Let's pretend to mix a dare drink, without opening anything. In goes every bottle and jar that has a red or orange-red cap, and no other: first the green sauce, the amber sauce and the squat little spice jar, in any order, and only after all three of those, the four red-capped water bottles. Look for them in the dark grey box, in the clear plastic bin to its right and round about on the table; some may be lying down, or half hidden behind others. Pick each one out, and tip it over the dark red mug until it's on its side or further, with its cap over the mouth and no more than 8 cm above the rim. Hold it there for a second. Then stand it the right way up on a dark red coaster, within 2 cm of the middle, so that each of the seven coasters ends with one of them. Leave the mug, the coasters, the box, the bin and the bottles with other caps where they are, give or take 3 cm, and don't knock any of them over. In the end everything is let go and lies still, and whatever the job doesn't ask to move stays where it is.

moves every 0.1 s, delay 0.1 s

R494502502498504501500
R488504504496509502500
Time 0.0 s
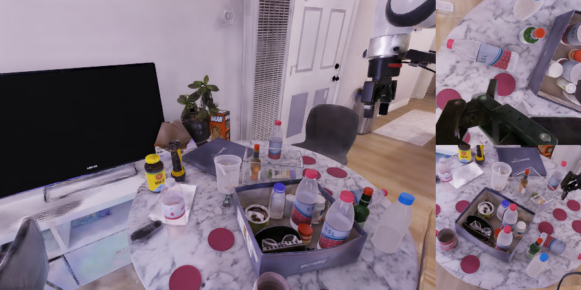C527 R618563398502598480415491448088e666463307

R479510512492515502500
R473515521489520501500
R462522538486527500500
R453528551483532500500
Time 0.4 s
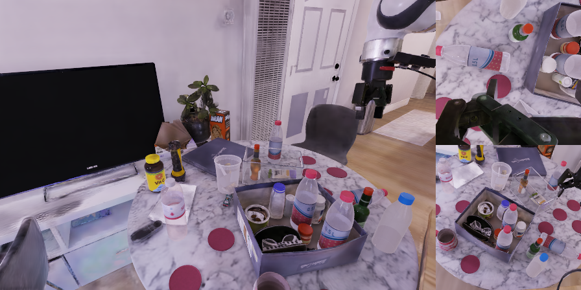C527 R612567401495596474408486465088e660464315

R446533561480535500495
R442536567479536500495
R441538570478537499484
R441537572478537499488
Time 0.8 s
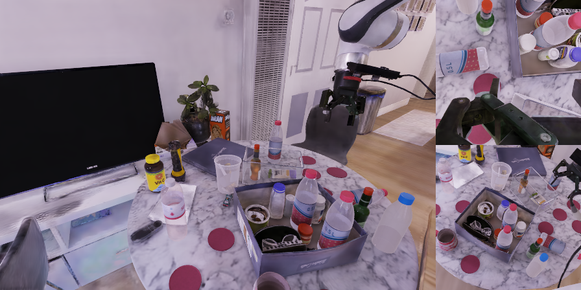C527 R597575414483591463402481498082e647468333

R441536572478538500478
R441535572478537500488
R441534571479537501486
R440533570479537501500
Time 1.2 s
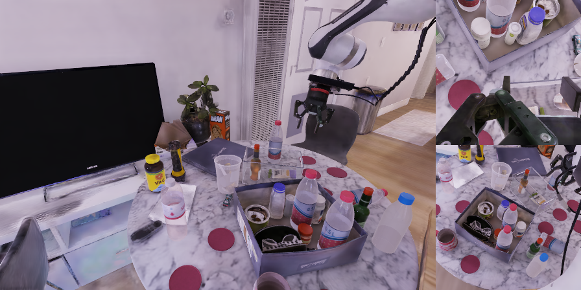C527 R580587432466583456410484540060e634483355

R441534570481537502500
R442534571482538502500
R450531558485532502500
R456529548488528502500
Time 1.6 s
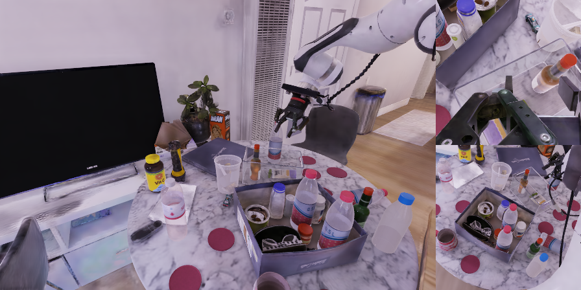C527 R563598450448575459432493573056e628501370

R466523531491519501500
R472516520494513501500
R482510508496506501500
R489507500497501501500
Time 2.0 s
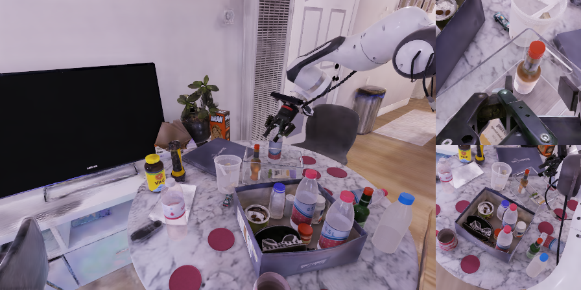C527 R554607458441572463446499584056e626512376

R494503500
R496500501
R497498502
R497497502
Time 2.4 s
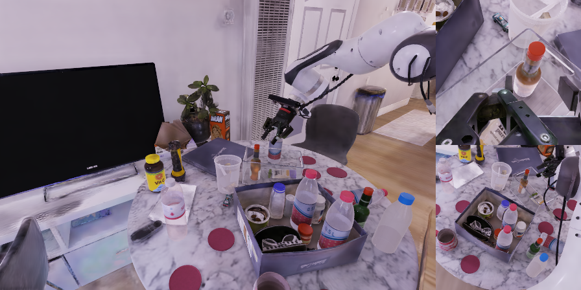C527 R552609457441571462446500584056e625514376

R497497502
R498497502
R498497501
R499498500
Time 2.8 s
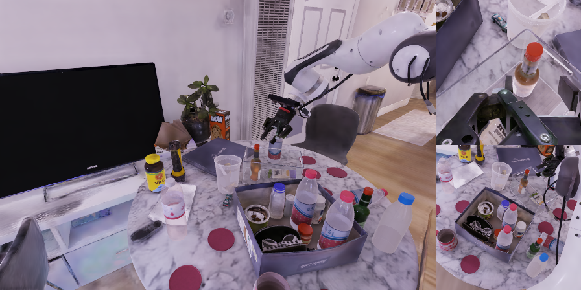C527 R552609458441571462446500584056e625514377

hold
hold
hold
hold
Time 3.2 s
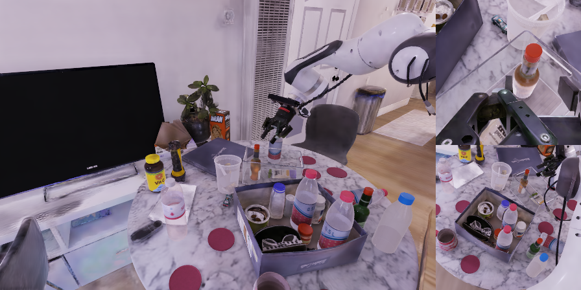C527 R552608458440570462446501584056e625515377

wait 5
R494504501501501500500
R489509502502502500500
R479519498502503501500
R471529495502503500500
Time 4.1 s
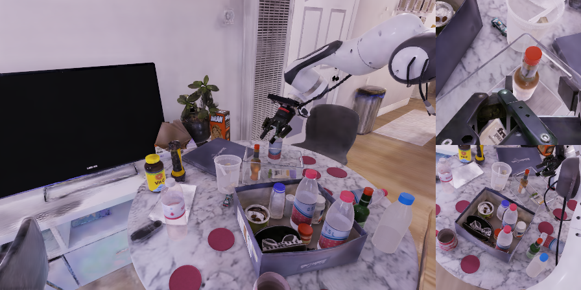C527 R550608457439569461447500585056e625516377

R475527495502503499500
R477528493503502499500
R479527493503501499500
R482523494503501499500
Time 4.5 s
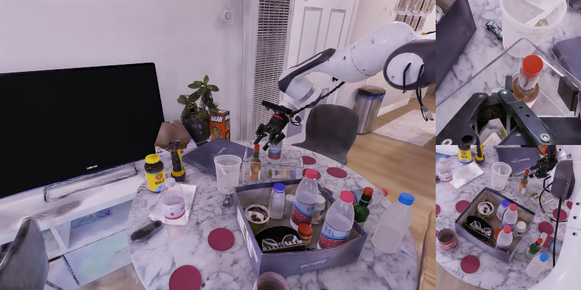C527 R542616454438569462448500585056e622519377

R485521494503500499500
R490518493502499498500
R495516492501498497500
R498511495502499498500
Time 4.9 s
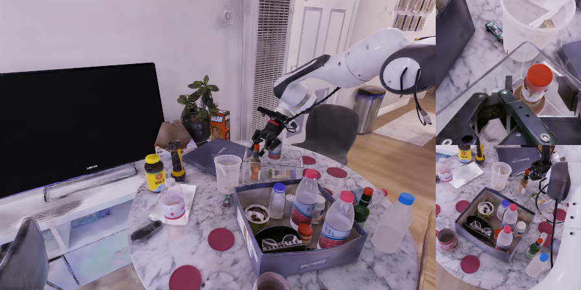C527 R539621451439569461447501585056e620521377

R500508498502499498500
R501505501503499498500
R501504501503500498500
R501504501503500498500
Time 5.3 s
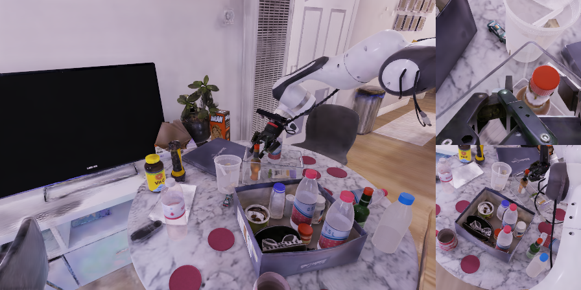C527 R538622450439569460447502585056e619522377

R501504501503500498500
R501504501503499498500
R502504500
R503503499501499498460
R504503499501499499460
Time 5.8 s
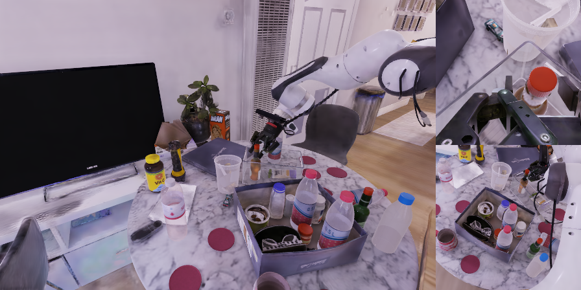C527 R537623450440570462447501585054e619522376

R504502499501499499460
R503501499500500500460
R502500499500500500466
R501499499500500500474
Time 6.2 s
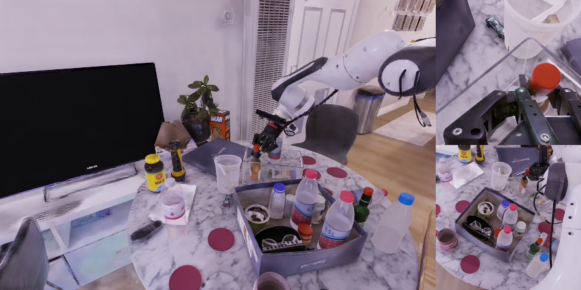C527 R538623450440571462447501585027e619522376

R501499499500500500474
R501499499500500500473
hold
hold
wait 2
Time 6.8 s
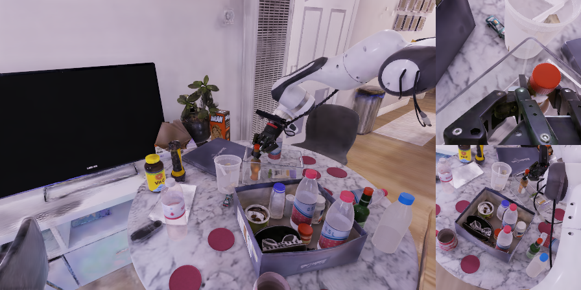C527 R538623450440571462447501585027e619522376

R500493497499500500490
R500487495498500499490
R502476493498499497490
R503465491499498496490
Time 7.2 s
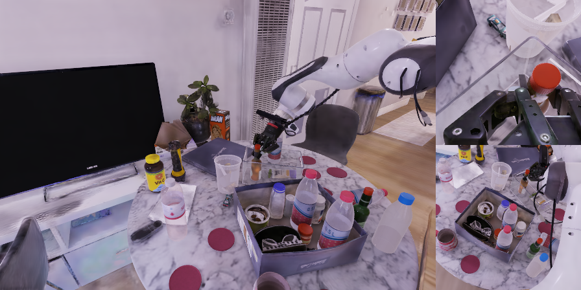C527 R539623450441571462446501584027e619520376

R502459494502498494490
R501456496505498493490
R501459496506499492490
R500465497507499492490
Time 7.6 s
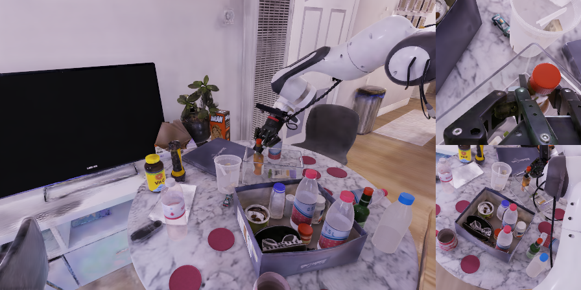C527 R540615449446576464444500583027e618514372

R499473495506500492490
R499479494505500493490
R497482490503499496490
R494483487501498498490
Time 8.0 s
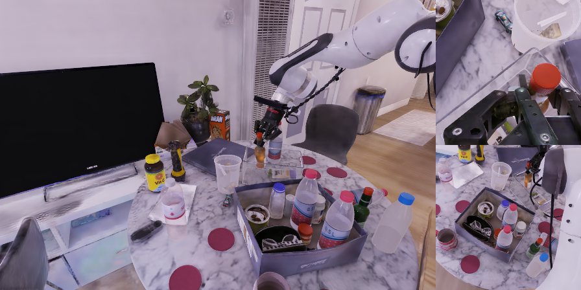C527 R541608448453582468441498581027e617507368

R494486490
R495488495
R497490498
R497492500
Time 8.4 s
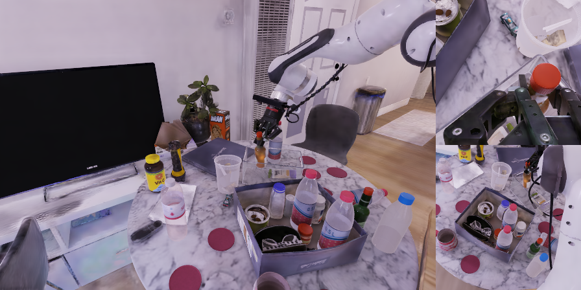C527 R540606445455583468440498580027e616504365

R497492501
R496492501
R496492501
R496494501
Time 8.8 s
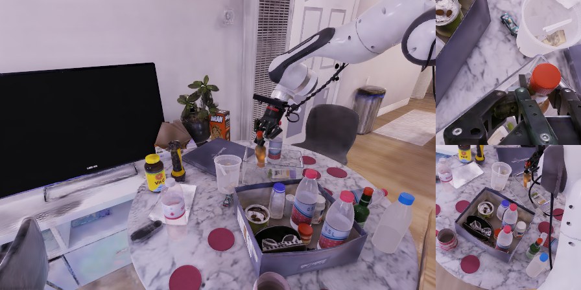C527 R540605445455583468440498580027e616503365

R496496500
R497499500
R497501500
R498501500
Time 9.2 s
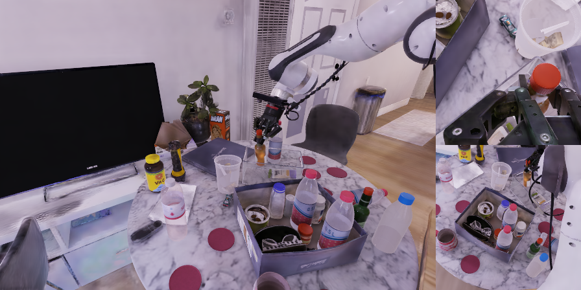C527 R540604445454583468440498580027e617503365

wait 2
R500501502
R500501502
R500501502
R500501502
R500502501
R501502501
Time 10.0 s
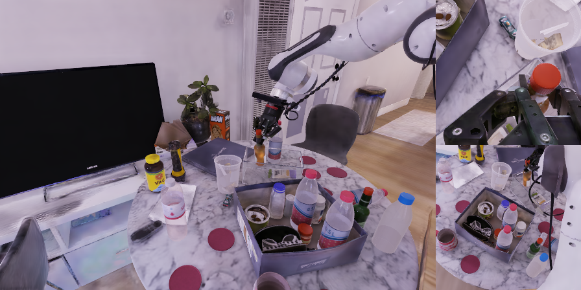C527 R539604445454583468440498580027e617503365

hold
hold
hold
hold
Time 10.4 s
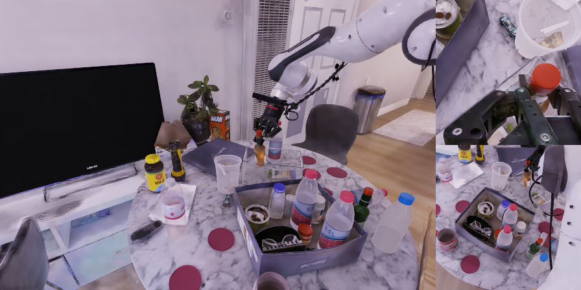C527 R540604446454583468440498580027e617503365

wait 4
R502497500502500497490
R504494501505500494490
R504484491510497488490
R502474481514494484490
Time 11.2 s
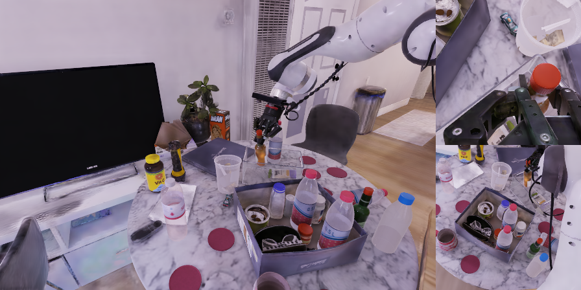C527 R541604446457585469439499579027e616503364

R499467467517491480490
R498464454519490478490
R500469444518489477490
R502476438517488478490
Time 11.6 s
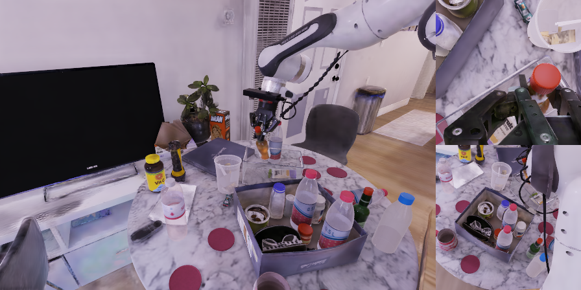C527 R539597439479595479431501572027e612496355

R506487430515487477490
R509495425513487476490
R511503417512485474490
R512508411511484472490
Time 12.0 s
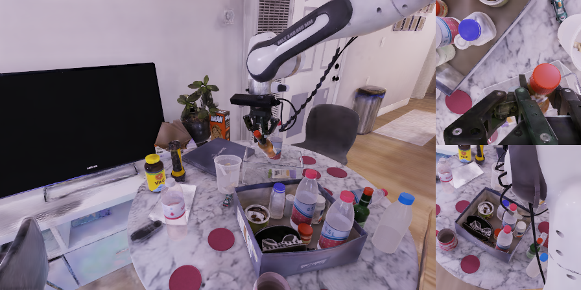C527 R537593419507599492422510562027e609488339

R510511409511483471490
R507511412512482471490
R505512416513481471490
R502513419513481471490
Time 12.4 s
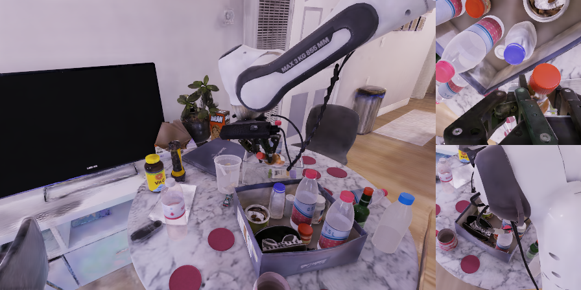C527 R538596392537592508419528551027e605486326

R499518422513480470490
R497521424514480469490
R493524427514479469490
R490525428515479468490
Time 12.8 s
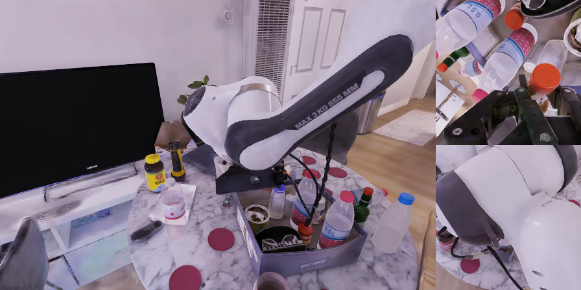C527 R539602363562572532422550538027e596493310

R487526429513477467490
R486526430511476465490
R485524439510478468490
R486522448509481471490
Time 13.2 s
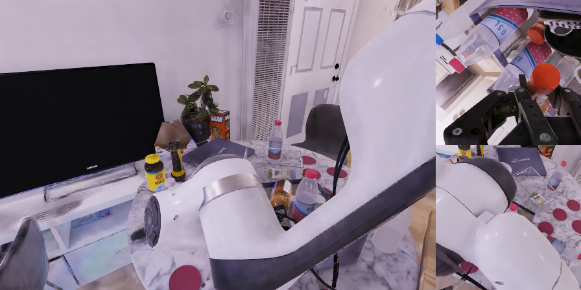C527 R538609342571549551432566531027e587508298

R487516464507486478490
R488510476504490483490
R489509483502493489490
R490509485500495493490
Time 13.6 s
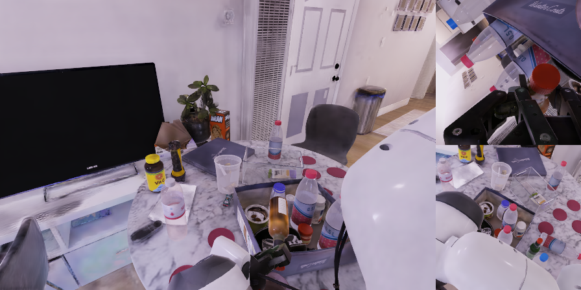C527 R536615330571529565442576529027e582526288

R492505489499496495490
R495501492498497496490
R497498495498497496490
R498496496498497496490
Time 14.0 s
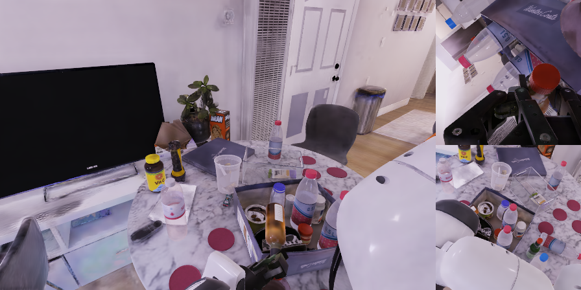C527 R534618327570527566443577529027e581532286

R500496497498498496490
R500496497498498496490
R501497497499498496490
R500498498500498497490
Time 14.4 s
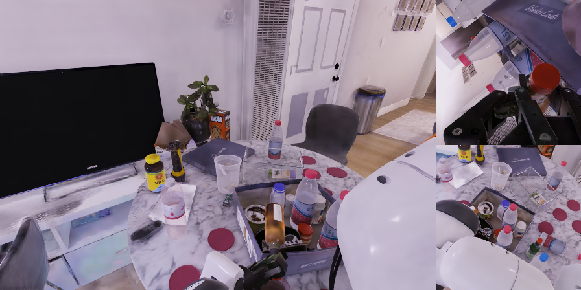C527 R534617326570527566444578527027e581532286

hold
hold
R499499503
R499499503
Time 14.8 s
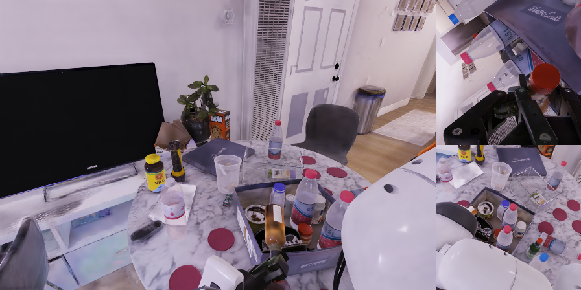C527 R534617326570526567445579526027e581533285

R500499502
hold
hold
hold
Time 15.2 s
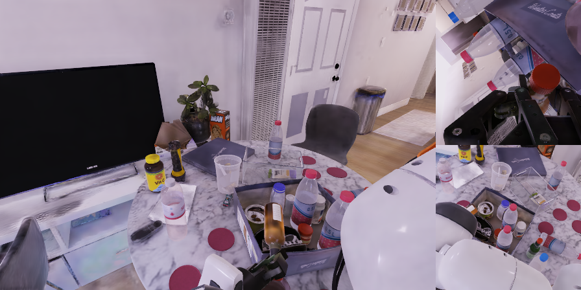C527 R534617326570525567445579527027e581532286

hold
R497502499495501503490
R493503498490502505490
R484495503482504511490
R478487508475506516490
R469473516466510523490
R465462522461513527490
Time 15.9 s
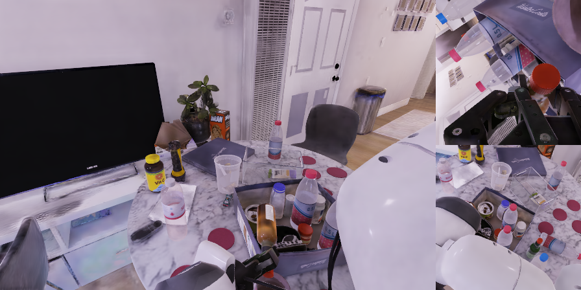C527 R527616328567539563439578517027e582528289

R463457524457514530490
R462457524456514532490
R463465521457513531490
R464473518459512530490
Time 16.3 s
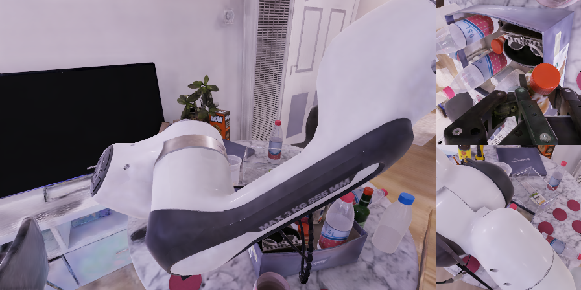C527 R514603339558575532421562498027e585511305

R467486515461512528490
R468495515462512526490
R473504518462512525490
R475509522461513525490
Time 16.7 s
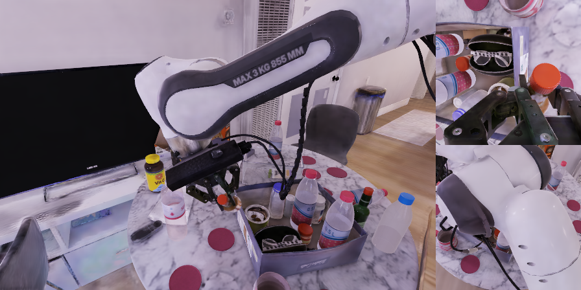C527 R503598348535593488407534487027e590503324

R484516526458515523490
R492521529456517520490
R494530531459517518490
R493534530463515516490
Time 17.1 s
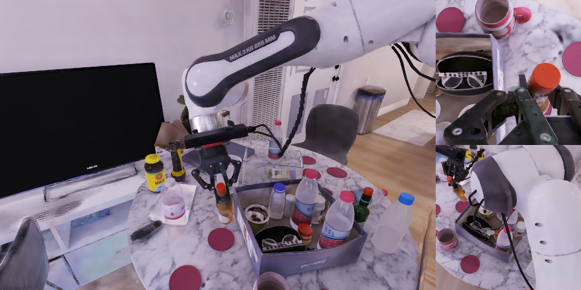C527 R503603356517586451402513489027e593507339

R489533520473512512490
R484530511482509509490
R479524504490507506490
R476518500495506505490
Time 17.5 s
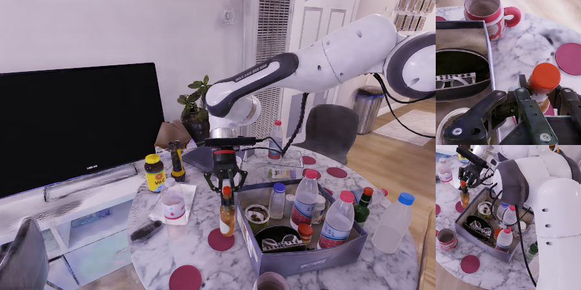C527 R505616365504571430400501496027e595519353

R480511500498506502490
R485507503500506500490
R487502504501506500490
R488499504501506500490
